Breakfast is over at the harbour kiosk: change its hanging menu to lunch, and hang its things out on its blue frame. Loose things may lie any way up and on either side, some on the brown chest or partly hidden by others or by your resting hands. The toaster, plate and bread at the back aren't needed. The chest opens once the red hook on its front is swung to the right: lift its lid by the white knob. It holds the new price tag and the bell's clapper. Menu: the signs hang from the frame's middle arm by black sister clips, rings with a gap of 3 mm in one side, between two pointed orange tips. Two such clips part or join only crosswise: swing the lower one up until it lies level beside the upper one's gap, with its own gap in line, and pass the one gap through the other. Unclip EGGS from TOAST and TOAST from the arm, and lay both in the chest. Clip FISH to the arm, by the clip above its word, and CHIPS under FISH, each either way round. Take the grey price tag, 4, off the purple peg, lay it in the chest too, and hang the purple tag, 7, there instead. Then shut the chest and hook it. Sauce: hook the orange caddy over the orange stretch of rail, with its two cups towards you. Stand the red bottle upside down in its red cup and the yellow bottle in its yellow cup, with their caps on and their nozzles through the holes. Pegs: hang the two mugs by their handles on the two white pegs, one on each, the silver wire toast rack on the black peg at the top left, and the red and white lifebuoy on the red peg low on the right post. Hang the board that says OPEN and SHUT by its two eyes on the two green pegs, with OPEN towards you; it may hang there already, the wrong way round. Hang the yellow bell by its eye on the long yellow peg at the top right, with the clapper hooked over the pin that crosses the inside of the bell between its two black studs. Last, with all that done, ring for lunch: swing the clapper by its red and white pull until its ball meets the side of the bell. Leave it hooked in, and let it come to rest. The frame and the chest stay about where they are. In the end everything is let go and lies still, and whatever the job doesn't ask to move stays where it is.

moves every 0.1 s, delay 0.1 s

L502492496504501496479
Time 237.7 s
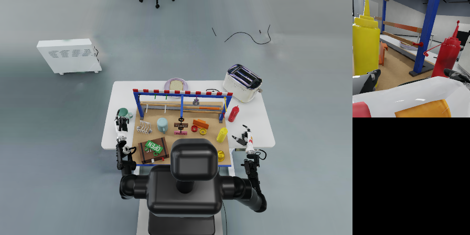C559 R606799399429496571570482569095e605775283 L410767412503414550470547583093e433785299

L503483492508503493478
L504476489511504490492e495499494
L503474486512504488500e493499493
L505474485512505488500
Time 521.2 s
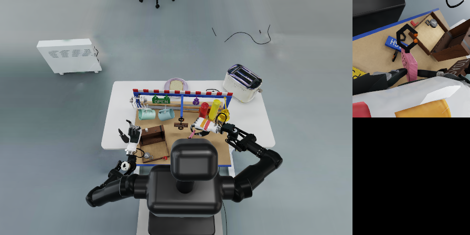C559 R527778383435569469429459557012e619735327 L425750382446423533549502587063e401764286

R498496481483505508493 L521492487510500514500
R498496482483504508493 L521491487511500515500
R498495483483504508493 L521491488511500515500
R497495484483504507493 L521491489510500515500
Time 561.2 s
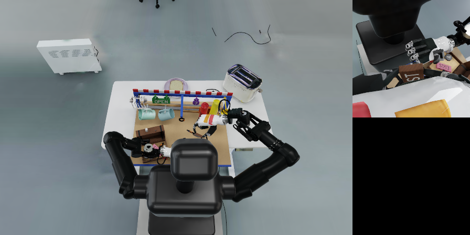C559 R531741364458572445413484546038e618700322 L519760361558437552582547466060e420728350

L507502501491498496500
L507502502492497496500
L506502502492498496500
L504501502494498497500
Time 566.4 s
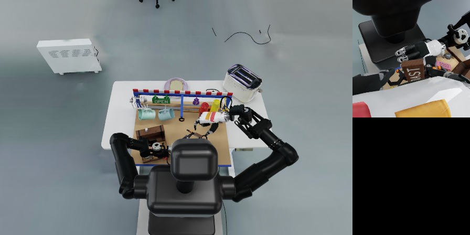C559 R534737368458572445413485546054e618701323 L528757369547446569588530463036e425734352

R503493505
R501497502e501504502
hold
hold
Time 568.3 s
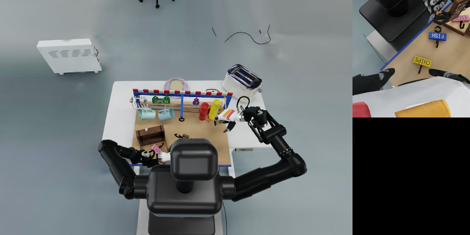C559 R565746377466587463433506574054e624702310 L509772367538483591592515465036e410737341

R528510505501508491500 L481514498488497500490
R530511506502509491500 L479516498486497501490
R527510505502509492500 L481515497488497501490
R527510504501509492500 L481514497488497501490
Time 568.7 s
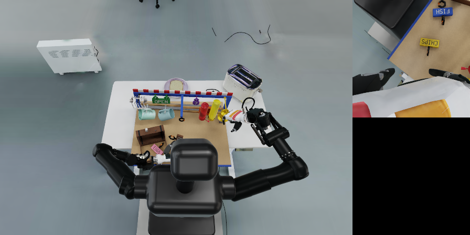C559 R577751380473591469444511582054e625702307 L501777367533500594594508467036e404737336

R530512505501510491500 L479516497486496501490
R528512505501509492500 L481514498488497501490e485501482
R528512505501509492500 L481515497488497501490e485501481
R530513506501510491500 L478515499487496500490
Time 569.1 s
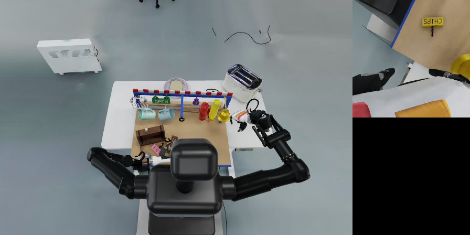C559 R589755383481595475458515589054e626703305 L493784366529518594595503470036e399736330

R527512504500509492500 L481514498488497500490
R527512504500509492500 L479516498487496501490
R531513506501510491500 L475519497485495502490
R522509504501507494500 L481514498490497501490e490498483
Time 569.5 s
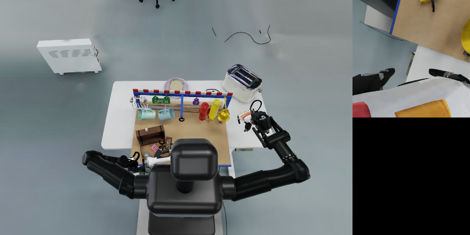C559 R599760386489597478471518594054e626703305 L485789365524535591597498475036e396734326

R517507503501505495500 L481514498488497501490e490499481
R519508504501506494500 L474519499483495501490
R512506502500504497500 L481513500490497501490
R502502500 L482512499491497501490
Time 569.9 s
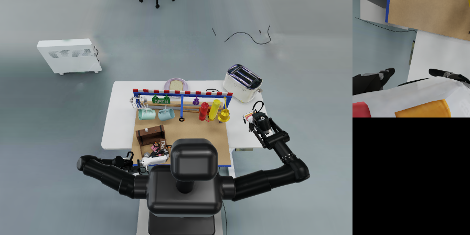C559 R608763388496598480482519597054e626703306 L476796364519552583598494481036e392732319

L479516497486497501490e493498485
L481514499489497501490e494500484
L484511500492497501490
Re498494500 L486510498492498501490
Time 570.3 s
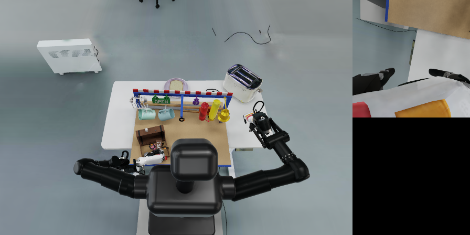C559 R608763388495598480482519597054e626703306 L469801363515565574599492487036e390731315

Re498494500 L487509499493498501490
R500498501 L490508500494498501490
L493505500496499501490e497504490
L494504500497499500490e497505488
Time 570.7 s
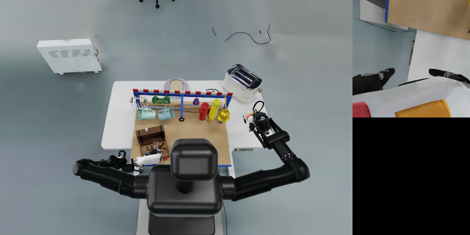C559 R607763388495598480481518597054e626702306 L466804362513571569599492489036e390731314

L493504500496499500490
L493505499496499501490
L493504500497499501490
L493504500497499500490
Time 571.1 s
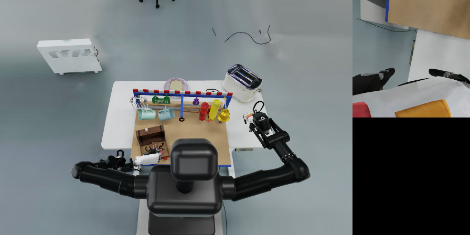C559 R608763388495598480482519596054e626702306 L463806362512575565599491492036e389732311

L495503500e498503493
L498501500e499504493
hold
hold
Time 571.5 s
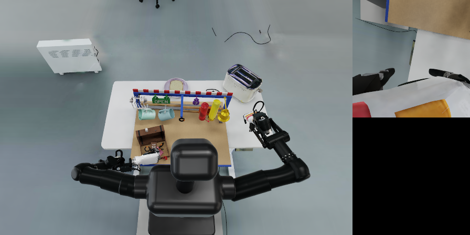C559 R608763388495598480482519596054e626702306 L462807362512576564599491493036e389732310

hold
hold
L499507501
L499512501
L500513500
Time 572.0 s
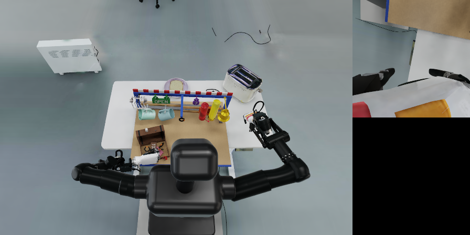C559 R608763388495598480482519596054e626702306 L462809363512576564599491492036e389734310

L500510500
L499508500
L500508500e500510494
L500508500499500501490e501511493
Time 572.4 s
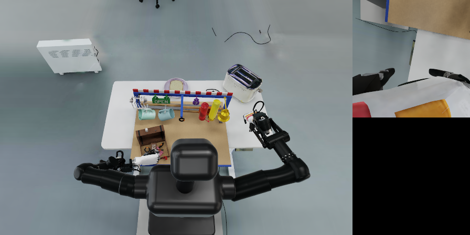C559 R608763388495598480482519596054e626702306 L462813363512576564599491492036e390737310

L500507501
L500506500
L500504500
hold
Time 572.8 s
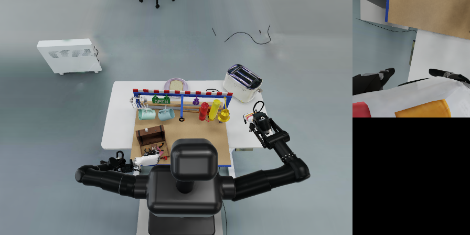C559 R608763388495598480482519596054e626702306 L462815363511577563599492492036e390739309

hold
hold
hold
L500501500500500500522
L500501500500500500522
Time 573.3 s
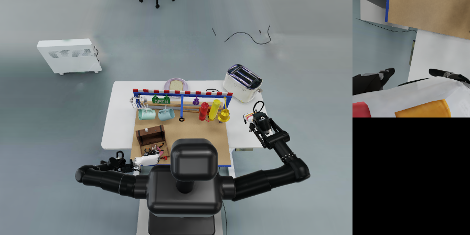C559 R608763388495598480482519596055e626702306 L462815363511576563599492492037e390740309

L500500499500500500517
L501499499500501500506
hold
hold
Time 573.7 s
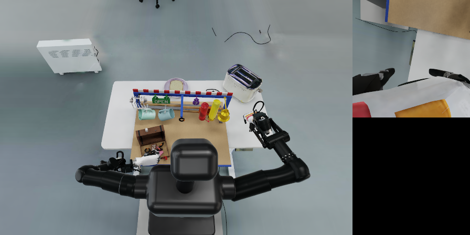C559 R608763388495598480482519596055e626702306 L462815363512577563599492492047e390739309

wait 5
R495502499499499505500 L498490491
R491504497497498510500 L496479482
R491507495496499514500 L493479486504502504500
R489509495495499517500 L490483494507504507500
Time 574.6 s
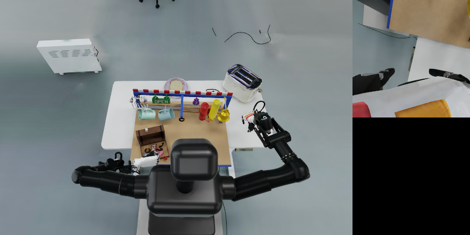C559 R604764387483596477476519595055e626702306 L460809358511575565599494490047e388733306

R489510495494499518500 L488485502510506510500
R489509495494500518500 L487486506512508512500
R489509495494501518500 L487487508512508512500
R488510495494501517500 L487488509512508513500
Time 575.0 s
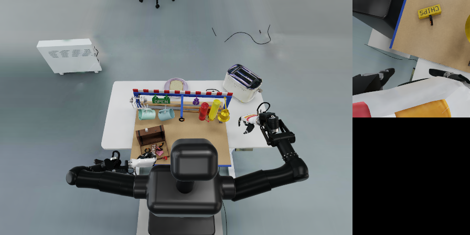C559 R598767385458585469470519593055e626704307 L455804359507566575597513479047e387725304

R488511495494502517500 L488488509513508513500
R488511494494502518500 L488487509513508512500
R489511494493503517500 L488488509512508512500
R489511494492503517500 L488488510512508513500
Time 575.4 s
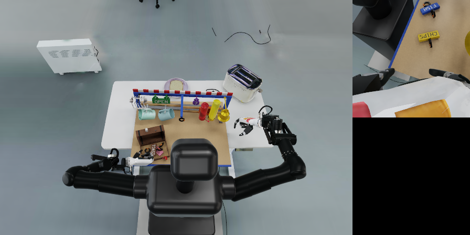C559 R592770383436568463467519593055e626706310 L449800362505553584589536472047e386720302

R488511494492504517500 L489488510513507512500
R489511494492505516500 L489488510513507512500
R488511494492505516500 L488488510512508513500
R488511494492505516500 L488487510512508513500
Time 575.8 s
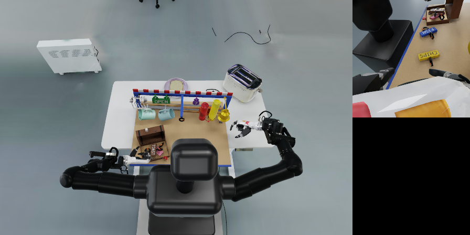C559 R587772381421548462467520592055e626709313 L445796365506541591578555470047e386716300

R488512494492505516500 L488487510512508512500
R488512494491506516500e502519503 L489487510513508512500
R488512493490506515500e503520500 L488487511513507512500
R487511493490507515500 L488486511513507512500
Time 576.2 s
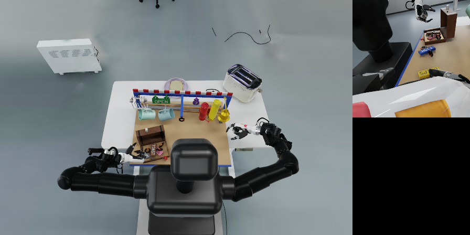C559 R582775380410523464470523592055e626715316 L439791368511526596562574473047e387712298

R487511493490507515500 L488486512513507512500
R486511492490507515500 L488486512513507512500
R486511492489508514500 L488485513513507513500
R486511492489508514500 L488485514512507513500
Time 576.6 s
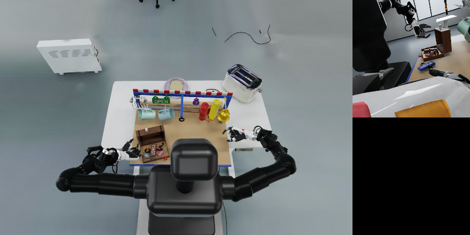C559 R577778378404498474474529592055e626721316 L434786373519511598544588482047e387709296

R486511492489507513500e503519493 L488485514512507512500
R486511492488508513500e503519491 L487486515513507512500
R486510492488509514500 L486486516513507513500
R485511491488508513500 L486486517513507513500
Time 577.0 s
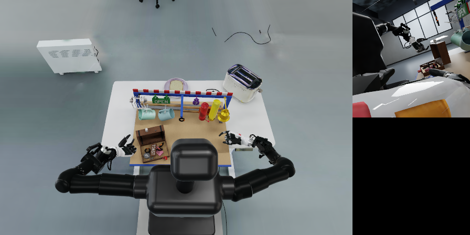C559 R571782376404473490480540589055e627727314 L428780379530497595522598496047e388707294

R485510492487508512500 L487486518513507513500
R485510492487508511500 L487487518512507512500
R485510491487508511500e502512491 L489489518511507511500
R486509492487507510500e502513490 L490491516510506510500
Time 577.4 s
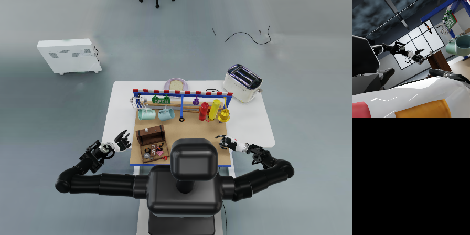C559 R565785374410457509483553583055e627731313 L422775386542488590503599512047e388707295

R491506494492505507500 L495494510507504506500
R492505495493505506500 L497496508505503504500
R491505496491506507500 L497497508504503503500
R490506493491504507500 L497496507504502503500
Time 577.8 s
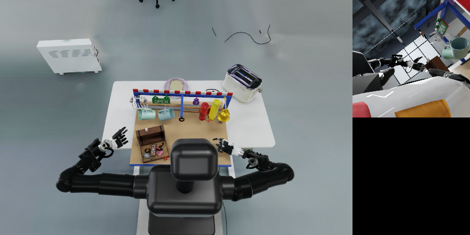C559 R562787374415451521485560579055e627733311 L420774389547485587496598519047e387708295

R494503495495502504500 L499497504502501502500
R494503496495502503500 L501498502
R493504496494503504500
R492505495493503505500
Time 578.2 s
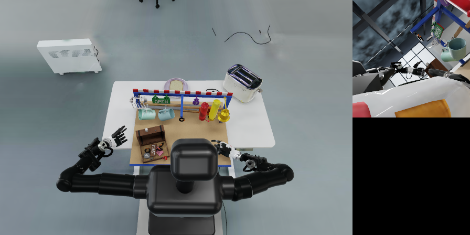C559 R560788372420448529484565574055e627735311 L419773390548484586494597522048e387709296

R493504495492503505500
R494503496495502503500
R497502497
R499501498
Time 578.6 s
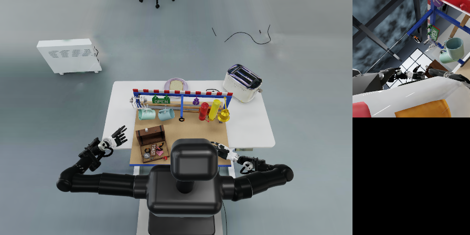C559 R558790371424446536484570570055e627736310 L419773390548484586494597522048e387709296

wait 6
R494502498493504504500
R489505496487508508500
R486507493485507509500
R486508494485507508500
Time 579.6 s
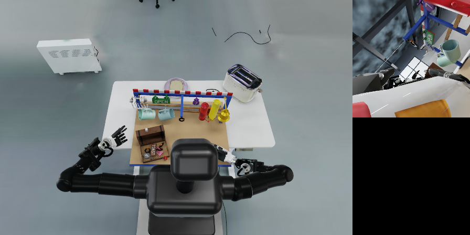C559 R555792370433447551483578560055e627737310 L419773391549484586494597522048e387709296

R486507495485507508500
R485507494484507508500
R485507494484507508500
R485506494484507508500
